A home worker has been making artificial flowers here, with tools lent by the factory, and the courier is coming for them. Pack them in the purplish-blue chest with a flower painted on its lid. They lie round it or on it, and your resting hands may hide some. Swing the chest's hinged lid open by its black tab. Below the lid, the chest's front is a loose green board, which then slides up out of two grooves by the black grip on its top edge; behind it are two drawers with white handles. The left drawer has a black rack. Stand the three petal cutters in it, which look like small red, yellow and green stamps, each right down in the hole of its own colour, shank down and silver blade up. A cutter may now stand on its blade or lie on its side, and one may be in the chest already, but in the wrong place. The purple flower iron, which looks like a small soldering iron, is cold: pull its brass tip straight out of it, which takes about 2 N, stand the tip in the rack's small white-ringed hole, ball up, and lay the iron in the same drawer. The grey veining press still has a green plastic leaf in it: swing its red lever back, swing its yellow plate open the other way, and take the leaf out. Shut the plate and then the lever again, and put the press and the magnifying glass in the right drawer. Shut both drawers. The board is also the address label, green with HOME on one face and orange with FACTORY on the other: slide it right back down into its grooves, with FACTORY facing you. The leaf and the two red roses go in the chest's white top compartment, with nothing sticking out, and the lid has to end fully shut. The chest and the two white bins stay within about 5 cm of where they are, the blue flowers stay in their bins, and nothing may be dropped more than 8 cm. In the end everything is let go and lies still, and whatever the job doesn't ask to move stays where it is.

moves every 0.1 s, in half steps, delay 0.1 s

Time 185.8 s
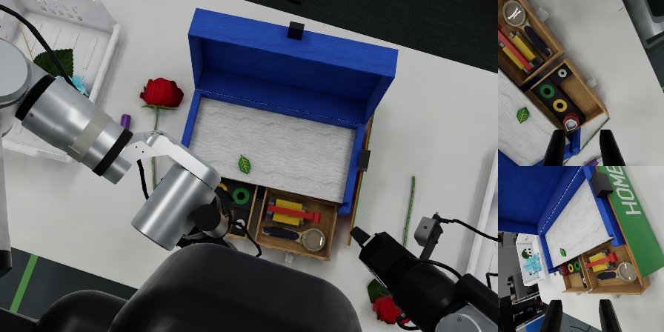C578 R544718263453565560552575459037e546684169 L472719269506600496420502440035e418628298

L436444484504534501500
L460468492503520501500
L480492498
L494502500
L494502500
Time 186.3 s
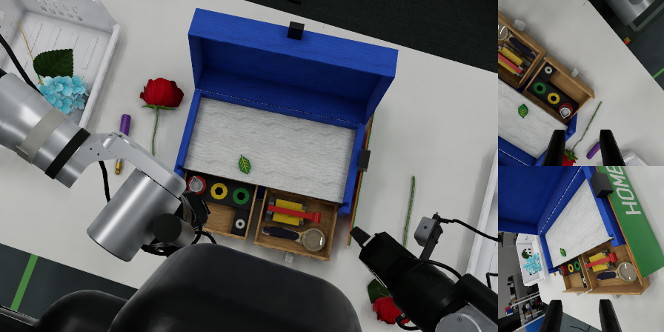C578 R544718263453565560552575459037e546684169 L465711267506600497412503453035e410621297

L496502499
L496502499
L496502499
hold
hold
hold
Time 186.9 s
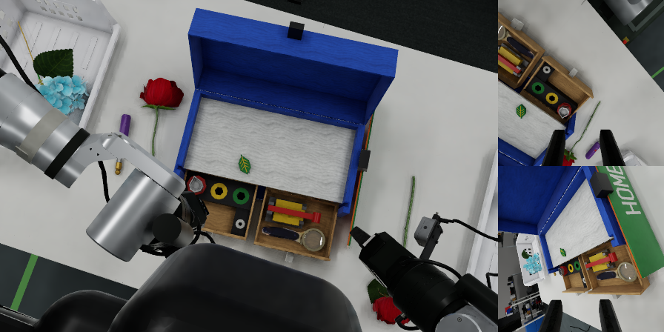C578 R544718263453565560552575459037e546684169 L464712267505600496412503453035e410621297

hold
Le503500501
L503500501500496500500e503502501
L504502505500492500500e502504499
L506502506500488500500e502506499
L511502509501484497500e502506499
L514502510501480497500e500508500
